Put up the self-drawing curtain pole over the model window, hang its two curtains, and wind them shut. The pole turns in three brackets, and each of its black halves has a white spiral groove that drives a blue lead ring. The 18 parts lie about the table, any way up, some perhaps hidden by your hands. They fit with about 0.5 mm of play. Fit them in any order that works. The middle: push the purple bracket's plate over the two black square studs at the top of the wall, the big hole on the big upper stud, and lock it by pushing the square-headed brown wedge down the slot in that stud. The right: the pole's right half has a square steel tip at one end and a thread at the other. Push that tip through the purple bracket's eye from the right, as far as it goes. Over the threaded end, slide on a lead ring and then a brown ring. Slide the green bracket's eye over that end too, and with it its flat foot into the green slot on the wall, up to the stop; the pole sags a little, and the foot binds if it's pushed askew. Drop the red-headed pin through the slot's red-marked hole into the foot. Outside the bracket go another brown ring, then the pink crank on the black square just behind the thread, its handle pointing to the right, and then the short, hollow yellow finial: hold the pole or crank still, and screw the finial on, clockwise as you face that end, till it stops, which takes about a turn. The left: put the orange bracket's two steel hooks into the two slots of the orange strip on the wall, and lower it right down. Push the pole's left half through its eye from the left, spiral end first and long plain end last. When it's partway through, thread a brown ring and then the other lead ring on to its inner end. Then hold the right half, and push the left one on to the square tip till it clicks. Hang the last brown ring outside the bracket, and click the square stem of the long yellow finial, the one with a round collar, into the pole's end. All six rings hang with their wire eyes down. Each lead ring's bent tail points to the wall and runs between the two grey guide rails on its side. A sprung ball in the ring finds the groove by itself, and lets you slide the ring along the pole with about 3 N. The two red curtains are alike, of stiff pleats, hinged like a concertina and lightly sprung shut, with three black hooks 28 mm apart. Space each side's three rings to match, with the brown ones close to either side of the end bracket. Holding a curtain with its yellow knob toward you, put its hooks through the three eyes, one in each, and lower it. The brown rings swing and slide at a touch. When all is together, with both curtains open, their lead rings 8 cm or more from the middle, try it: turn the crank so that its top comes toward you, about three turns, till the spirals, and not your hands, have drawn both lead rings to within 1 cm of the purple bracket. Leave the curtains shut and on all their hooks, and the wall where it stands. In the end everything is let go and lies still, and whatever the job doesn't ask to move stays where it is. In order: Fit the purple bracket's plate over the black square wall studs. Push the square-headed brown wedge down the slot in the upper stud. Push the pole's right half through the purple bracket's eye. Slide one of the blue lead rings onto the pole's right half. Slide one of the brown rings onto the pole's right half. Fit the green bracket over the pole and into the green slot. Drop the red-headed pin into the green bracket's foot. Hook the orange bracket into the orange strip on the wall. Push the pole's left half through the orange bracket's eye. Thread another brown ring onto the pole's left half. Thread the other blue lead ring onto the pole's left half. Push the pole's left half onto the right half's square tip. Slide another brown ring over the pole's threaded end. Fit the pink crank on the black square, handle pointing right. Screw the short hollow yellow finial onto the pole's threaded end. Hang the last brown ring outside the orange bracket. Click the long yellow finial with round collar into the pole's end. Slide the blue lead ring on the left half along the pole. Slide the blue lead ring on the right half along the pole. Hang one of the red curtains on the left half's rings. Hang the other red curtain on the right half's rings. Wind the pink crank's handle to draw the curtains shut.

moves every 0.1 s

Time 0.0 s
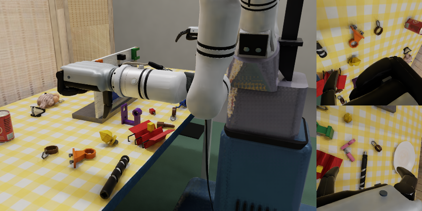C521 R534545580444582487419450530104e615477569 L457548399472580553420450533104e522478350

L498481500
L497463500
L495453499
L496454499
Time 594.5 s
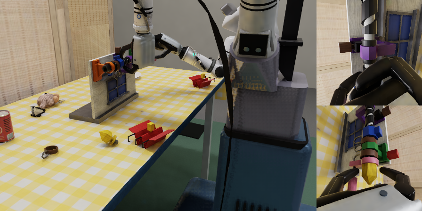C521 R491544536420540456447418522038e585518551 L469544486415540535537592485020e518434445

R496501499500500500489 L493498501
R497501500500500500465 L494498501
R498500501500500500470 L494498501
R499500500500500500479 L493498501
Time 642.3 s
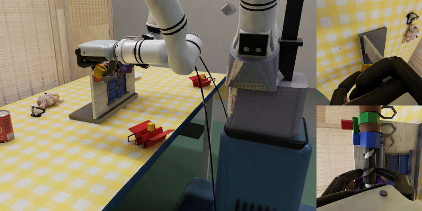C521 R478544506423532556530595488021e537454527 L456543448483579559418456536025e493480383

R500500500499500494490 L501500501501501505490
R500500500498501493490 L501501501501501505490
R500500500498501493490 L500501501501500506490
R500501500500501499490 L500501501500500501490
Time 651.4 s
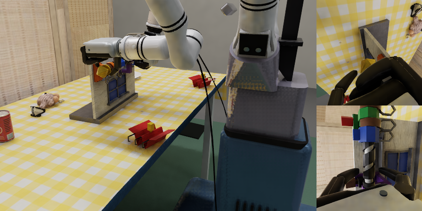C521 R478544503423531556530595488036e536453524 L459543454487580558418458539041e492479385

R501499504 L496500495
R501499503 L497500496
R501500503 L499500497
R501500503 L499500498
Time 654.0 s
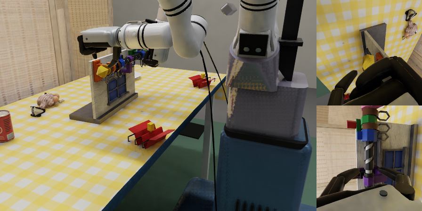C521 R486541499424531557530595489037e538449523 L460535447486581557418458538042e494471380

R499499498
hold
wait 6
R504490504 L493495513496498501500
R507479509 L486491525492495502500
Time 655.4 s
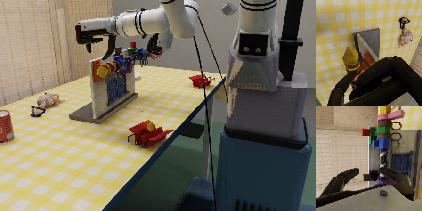C521 R490529503423531557530595489037e543441528 L454532458480589541415463538042e489467396

R509474512 L506497529492497497500
R510475512 L510500523491497495500
R512472513 L513502519488496494500
R510475513 L514500519491497495500e502497527
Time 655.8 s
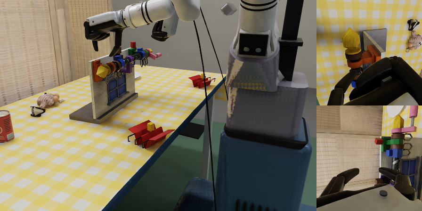C521 R494518508423531557530595489037e549434533 L458532467484595525411475538043e489464410

R510478511 L513501516492498494500e502498522
R510480510 L511502512492498494500
R509482509 L511501513494498495500
R508486508 L509501511495499496500
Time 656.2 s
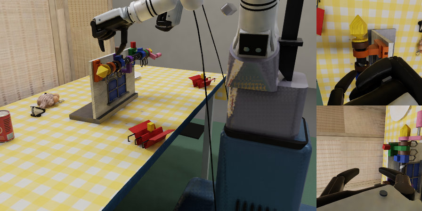C521 R498510511424531557530595489037e555430536 L462532471490599514408486537043e490462418

R506490506 L507501507496499497500
R503495503 L506502507496499497500
L507503507495499496500
L507503508496499496500
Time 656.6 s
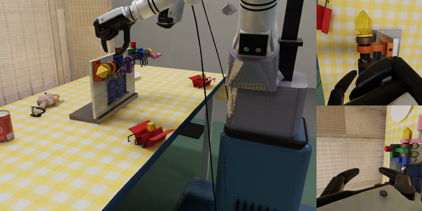C521 R499508512424531557530595489037e556429537 L464533473494600507407492536043e491461423

L507502508496499496500
L507502508496499496500
L507502508496499496500
L506503506497500497500
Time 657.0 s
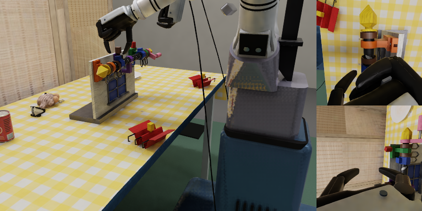C521 R499508512424531557530595489037e556429537 L466533475499600501406499535043e493460426

L503502505
L502501502
L502501501
L502501501
L502501501
L502501501
L502501501
L501500501
hold
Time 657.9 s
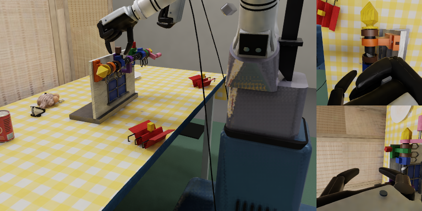C521 R499508512424531557530595489037e556429537 L467534476500600500406500535043e493460427

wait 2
L500508501
L500514501
L500513500
L500510499
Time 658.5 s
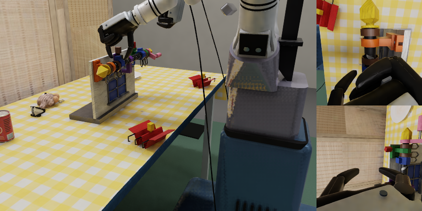C521 R499508512424531557530595489037e556429537 L467538476500600500407500536043e493463428

L499510500
L499510499
L499509499
L500508500
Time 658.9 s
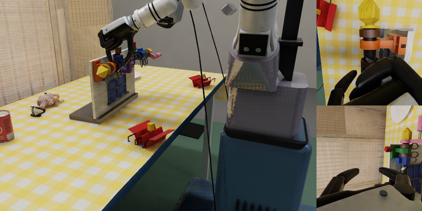C521 R499508512424531557530595489037e556429537 L467541476500600500406500535043e493465429

L500508500
L500506500
L499504499500500500491
L499503500500500500491
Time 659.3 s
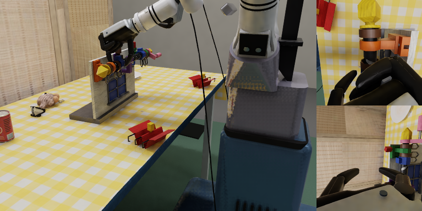C521 R499508512424531557530595489037e556429537 L467543476500600500407500536042e493467429

L499502500500500500461
L500502500500500500463
L500501499500500500473
L500501499500500500473
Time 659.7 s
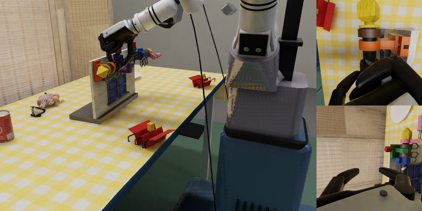C521 R499508512424531557530595489037e556429537 L467544477500600500407500536033e493467429

L500501499500499500473
hold
hold
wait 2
L499500496
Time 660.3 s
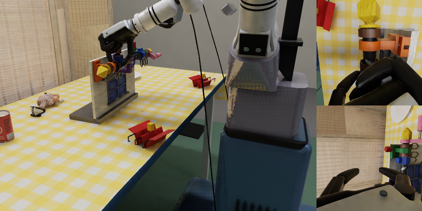C521 R499508512424531557530595489037e556429537 L467544476500600501406500535033e493467429

L497500492
L496500489
L495500488
L497500492
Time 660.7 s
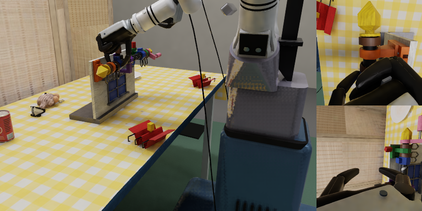C521 R499508512424531557530595489037e556429537 L466544473500600501406500535033e492466426

L497500493
L497500493
L497500492
L498500494
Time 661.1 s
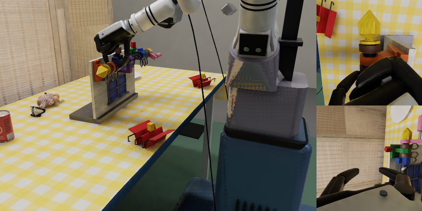C521 R499508512424531557530595489037e556429537 L465544471500600501406500535033e491466424

L498500494
L498500494
L498500494
L498500495
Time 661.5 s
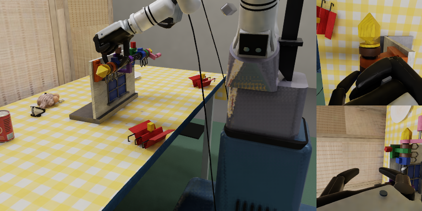C521 R499508512424531557530595489037e556429537 L465543470500600501406500535033e491466422

L498500495
L498501495
L498501495
L498500495
L498500495
L498500495
L498500495
L498500495
L498500496
L498500496
L498501496
L498500496
L498500496
L499500496
L499500498
L500500499
L500500501
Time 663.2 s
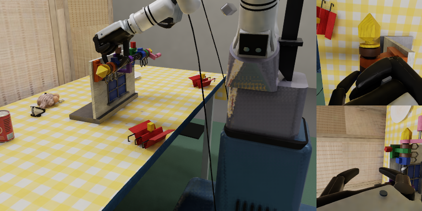C521 R499508512424531557530595489037e556429537 L464543470500600501406500535033e491466423

L501500503
L502500504
L502500505
L503500507
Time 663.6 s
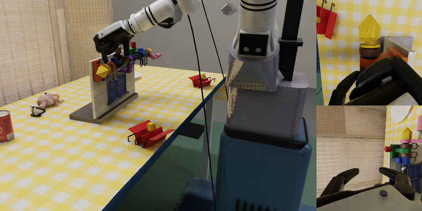C521 R499508512424531557530595489037e556429537 L465544470500600500406500534033e491466424

L503500508
L503500507
L502500505
L501500504
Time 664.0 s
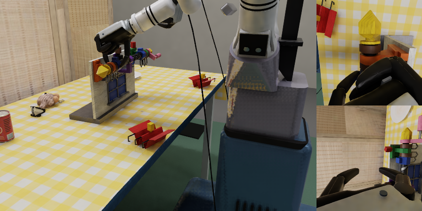C521 R499508512424531557530595489037e556429537 L465544471500600500406500534033e491466425

L501500503
L501500503
L501500503
L501500503
L501500503
L501500503
L501500502
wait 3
L500500500500500500514
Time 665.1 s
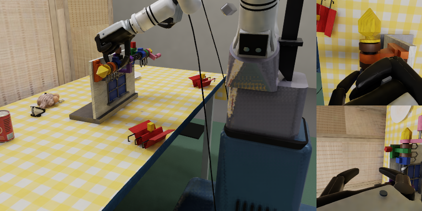C521 R499508512424531557530595489037e556429537 L465544472500600500406500535033e491466425

L500500500500500500508
L500499500500500500520
L500498500500500500516
L500498499500500500510
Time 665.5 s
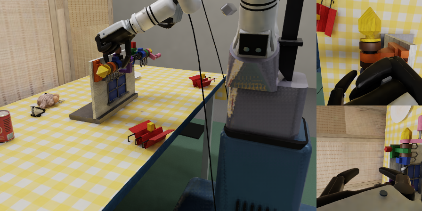C521 R499508512424531557530595489037e556429537 L465543472500600500406500535043e491466425

L499498499500500500505
L499493499
L499487498
L498476499
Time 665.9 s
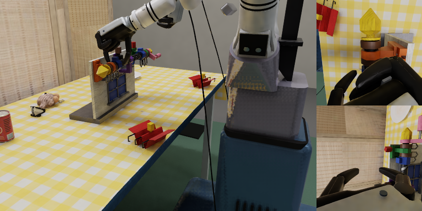C521 R499508512424531557530595489037e556429537 L466540472501600500407501535044e491464424

L498468499
L497477499
L498491499
L499499498
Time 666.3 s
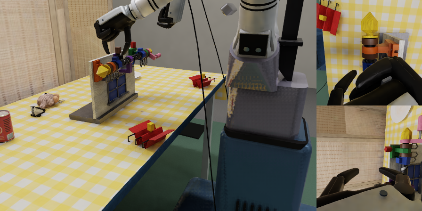C521 R499508512424531557530595489038e556429537 L465533472500600500406500535044e492459423

L499499499
L499499498
L499499498
L499499498
L498499498
L498499498
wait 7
R498503500497507503500
R496505499494514505500
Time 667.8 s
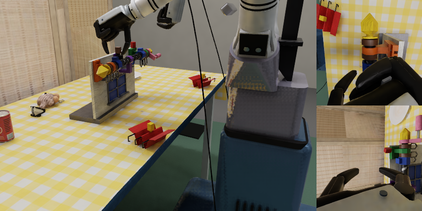C521 R498509513428531562526595483038e556429537 L465533472500600500406500535044e492458423

R494505499493516506500
R494506498493516506500
R494506497493515506500
R494506497492514506500
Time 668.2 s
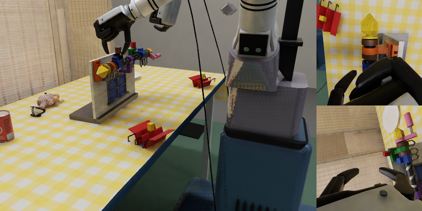C521 R496511512442532575512594468038e556429537 L465533472500600500406500535044e492458423

R495506498492515506505
R495506499493516506505
R494505499493515506500
R494506498492514506500
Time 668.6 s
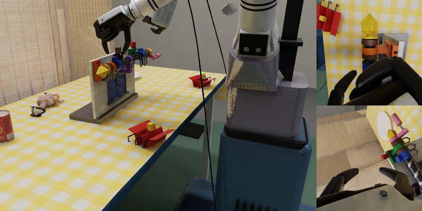C521 R495513512459538583494590457039e556429536 L465533472500600500406500535044e492458423

R495506499493515505500
R495506499493515505500
R494506498492515506500
R494506499492515506500
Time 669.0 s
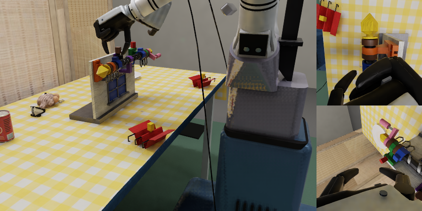C521 R493515512477545586475583450039e555429535 L465533472500600500406500535044e492458423

R494506499493514506500
R495506499493514506500
R495506499492514506505
R495505500492514506505
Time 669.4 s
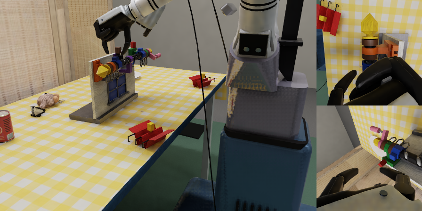C521 R491518512493555584455573449040e555429534 L465533472500600500406500535044e492458423

R495505500493514506500
R495506499493514506500
R495507499492514506500
R495506500492514506500
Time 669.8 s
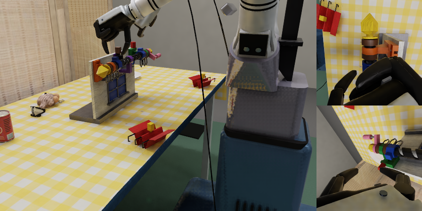C521 R489520512507565576437562453040e554429533 L465533472500600500406500535044e492458423

R496506501493514506500
R496507501493514506500
R496507502493514506505e494508502
R496506503493514506505
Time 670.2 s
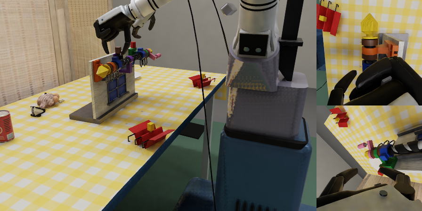C521 R487522513517575564422550462042e552431533 L465533472500600500406500535044e492458423

R497507502492514506500
R496507501492514506500
R497507502492514506500
R497507503492514507500
